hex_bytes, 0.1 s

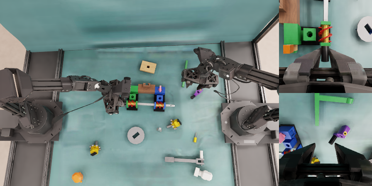R 230 951 310, -17 98 -13, 98 15 -13, 45. L -87 984 241, 48 86 -17, -4 -17 -98, 15. Camera 1039, -1 96 28, 100 1 0

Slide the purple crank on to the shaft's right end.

85A87A8338037CB9E75B1800800800800800800FFF
